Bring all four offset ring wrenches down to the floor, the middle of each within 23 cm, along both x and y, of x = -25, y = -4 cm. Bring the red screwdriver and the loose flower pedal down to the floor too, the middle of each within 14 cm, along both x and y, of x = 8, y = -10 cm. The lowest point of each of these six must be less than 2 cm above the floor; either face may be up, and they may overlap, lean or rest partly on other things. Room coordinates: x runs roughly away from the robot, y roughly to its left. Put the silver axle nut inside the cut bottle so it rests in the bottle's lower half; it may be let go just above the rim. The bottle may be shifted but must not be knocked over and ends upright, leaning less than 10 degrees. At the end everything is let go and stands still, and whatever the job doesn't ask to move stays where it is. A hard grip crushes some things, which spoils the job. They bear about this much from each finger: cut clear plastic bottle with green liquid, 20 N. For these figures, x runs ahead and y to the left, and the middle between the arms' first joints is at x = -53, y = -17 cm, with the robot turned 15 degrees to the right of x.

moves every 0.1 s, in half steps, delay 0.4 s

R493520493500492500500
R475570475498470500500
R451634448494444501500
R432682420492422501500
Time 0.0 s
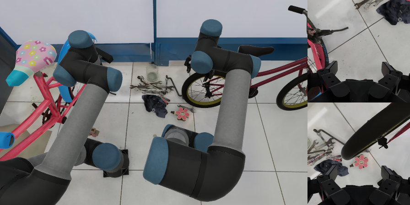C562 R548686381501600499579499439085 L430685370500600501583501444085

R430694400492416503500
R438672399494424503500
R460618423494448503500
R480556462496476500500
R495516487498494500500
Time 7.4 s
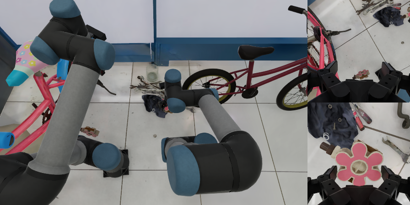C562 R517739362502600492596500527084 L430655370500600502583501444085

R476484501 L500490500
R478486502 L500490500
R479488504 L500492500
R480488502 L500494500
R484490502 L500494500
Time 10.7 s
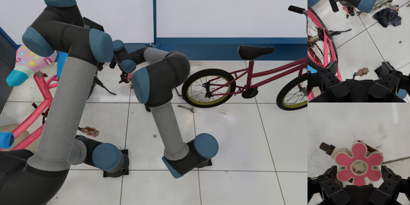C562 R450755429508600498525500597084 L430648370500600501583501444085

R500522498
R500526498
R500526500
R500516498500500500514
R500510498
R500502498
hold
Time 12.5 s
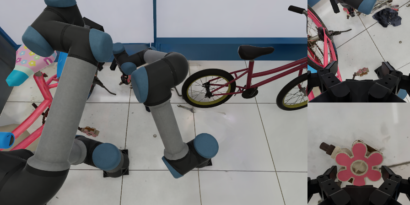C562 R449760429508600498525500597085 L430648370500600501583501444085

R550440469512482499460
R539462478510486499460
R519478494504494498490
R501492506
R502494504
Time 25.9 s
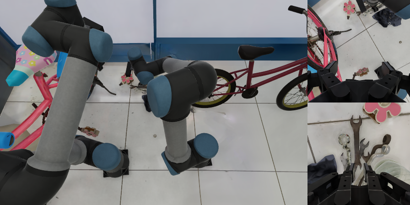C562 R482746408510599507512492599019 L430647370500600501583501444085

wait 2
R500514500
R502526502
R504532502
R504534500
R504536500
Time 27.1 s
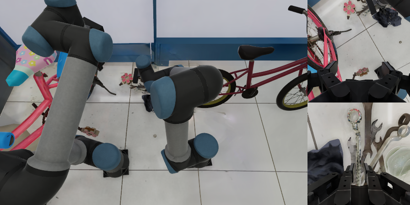C562 R487753406510599508511491599019 L430648370500600501583501444085

R502516498
R500514498
R500510498
R500506498
R500506498
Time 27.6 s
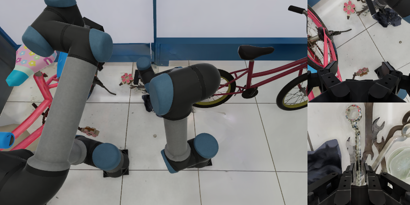C562 R488756406510599508511491599019 L430648370500600501583501444085

R500506498
hold
R500498500500500500481
R500496500500500500481
R500494500500500500483
R500494500500500500487
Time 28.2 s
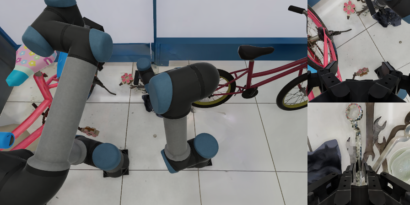C562 R488757406510599508511491599019 L430648370500600501583501444085

R500492500500500500487
R500490502500500500487
R498476502
R496464502
R487450489
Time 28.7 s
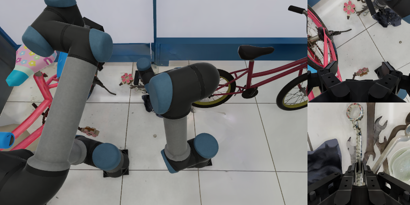C562 R488757405510599507511492599013 L430648370500600501583501444085

R478446478
R468444462
R462448458
R473466471
R485482486
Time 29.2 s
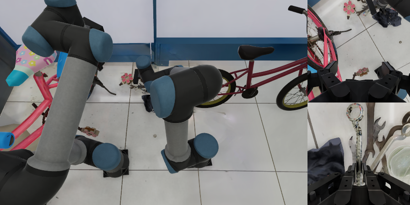C562 R487751403510599506511492599013 L430648370500600501583501444085

R496492500
R496492502
R498494502
R498494502
R498496500
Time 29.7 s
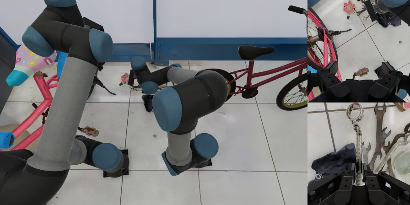C562 R482745398510599507511492599013 L430648370500600501583501444085

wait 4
R482502484
R436512439
R386524379
R358536326
R364540302
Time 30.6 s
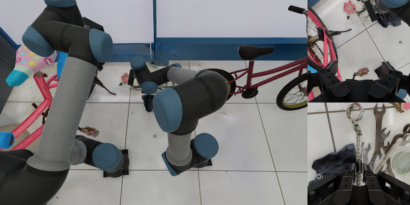C562 R481744397510599507511492599013 L430648370500600501583501444085

R393538313
R436528366
R473516435
R496510481
R502508498
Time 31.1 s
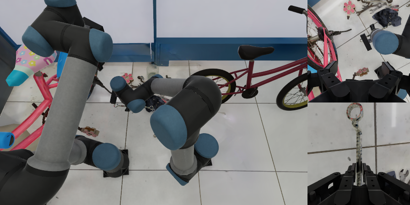C562 R454750362510599508511491599013 L430648370500600501583501444085

R502508498
R502506498
R502506498
R502504498
hold
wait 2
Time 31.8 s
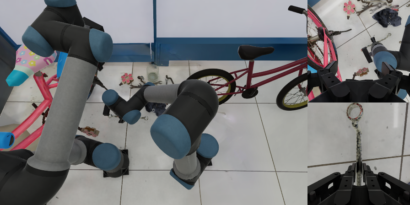C562 R451752354510599508511491599013 L430648370500600501583501444085

R500510500
R500520500
R500524500
R500522500
R500514500500500500517
R500508500500500500517
R500502500500500500517
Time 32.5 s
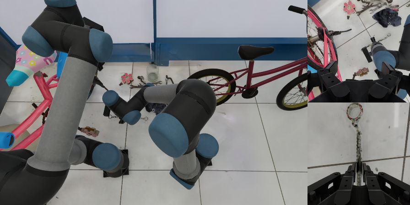C562 R451755354510599507511491599013 L430648370500600501583501444085

R500502500500500500507
R500490500
R498478498
R500460502
R499450506
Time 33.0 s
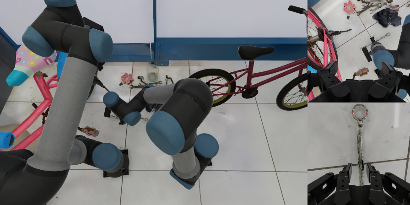C562 R451756354510599507511491599030 L430648370500600501583501444085

R504442519502500502489
R507440529502500502489
R507460525502500502491
R503478512
R498494502
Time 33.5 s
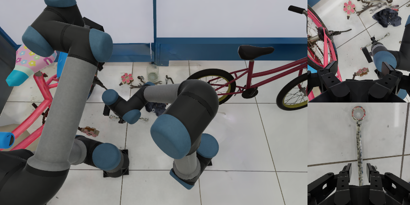C562 R451749354510599507511492599028 L430648370500600501583501444085

R498494502
R498494504
R498494502
R500496502
hold
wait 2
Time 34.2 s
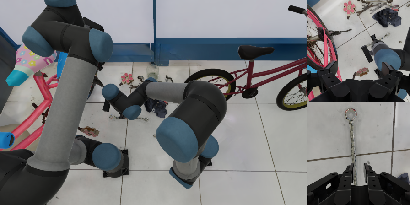C562 R452744357510599508511491599019 L430648370500600501583501444085

R506502537506506499500
R530504628520524498500
R573508733538548498500
R621506793551564495500
R594506695535544496500
R599502660529538495500
R577502607521528496500
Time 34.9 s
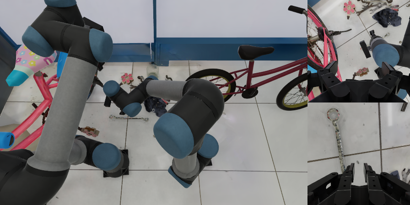C562 R457744377512598517524480595019 L430648370500600501583501444085

R565502589517524496500
R520504522504508498500
R502504500
R502506500
hold
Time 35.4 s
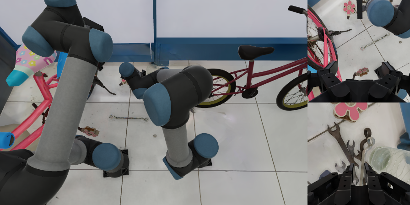C562 R477744413522591535549459577019 L430648370500600501583501444085

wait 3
R504512504
R505522507500498500500
R507528509
R507530507
R507530509
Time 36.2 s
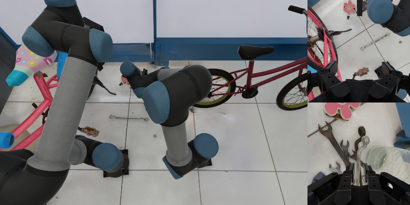C562 R478745415523591535550458576019 L430648370500600501583501444085

R507530507
R505526507
R506520505
R504516502
R504512502
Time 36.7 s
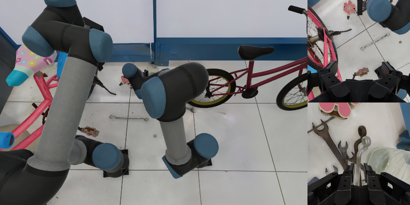C562 R479750417523591536550458576019 L430648370500600501583501444085

R502512502
R502510500
R500506500
hold
hold
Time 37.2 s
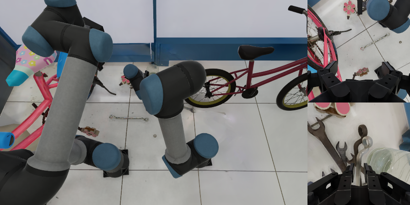C562 R480754418523591536550458576019 L430648370500600501583501444085

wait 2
R500500498500500500481
R502496498500500500481
R502494498500500500483
R500492500500500500494
R498492500500500500494
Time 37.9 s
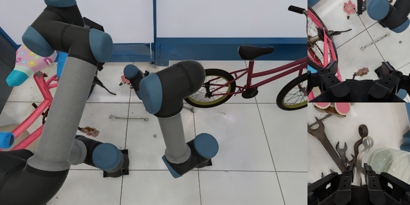C562 R480755418523591535549458576017 L430648370500600501583501444085

R498490500500500500494
R494476495
R491464491
R478450482
R468446476
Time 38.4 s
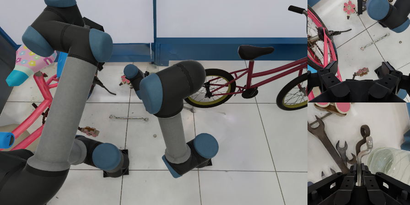C562 R481755418523591534549458576006 L430648370500600501583501444085

R455442467
R448444464
R463460474
R481478490
R496490500
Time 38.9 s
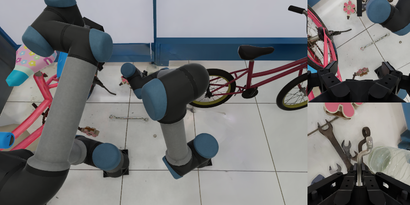C562 R476747414523591534549459577006 L430648370500600501583501444085

R496492502
R496492502
R496492502
R498494500
R498496500
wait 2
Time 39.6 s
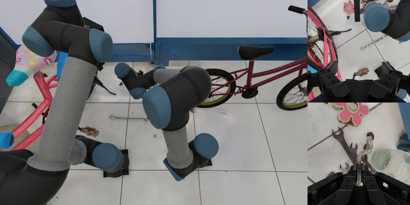C562 R472742410523591535549458576006 L430648370500600501583501444085

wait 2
R473504487500496500494
R407514450500488500494
R328530397500480500494
R285542350500476500494
R298546335500476500494
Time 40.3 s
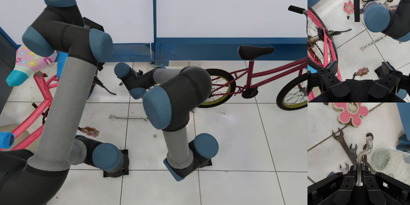C562 R471742410523591535549458576006 L430648370500600501583501444085

R361536370500482498494
R437522435500492498494
R486510484
R502506500
R502506500
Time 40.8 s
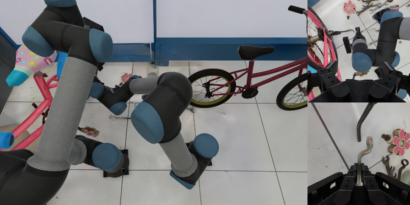C562 R431748381516591539536458583006 L430648370500600501583501444085

R504506500
R502506500
R502504500
hold
hold
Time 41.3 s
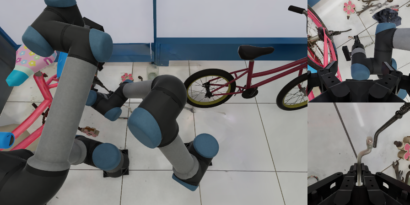C562 R429749379516590539535457583006 L430648370500600501583501444085

hold
R500510502
R500520502
R502524500
R502522498
R502514500498500500524
R500510500498500500524
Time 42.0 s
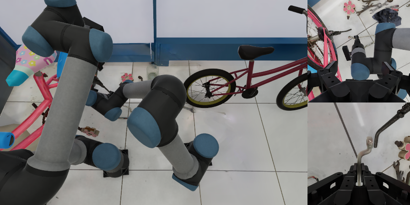C562 R429751379517590539535457583006 L430648370500600501583501444085

R500504500500500500524
R500504498500500500512
R499490494
R496476485
R505456487496500498500
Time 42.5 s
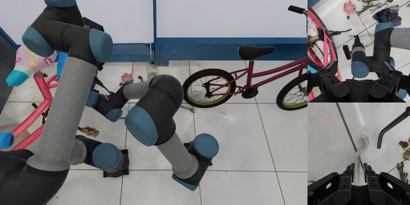C562 R429754379517591539535458583030 L430648370500600501583501444085

R517446490492502497500
R540444502487504495487
R553448514483506492487
R539466514488504495489
R515482508
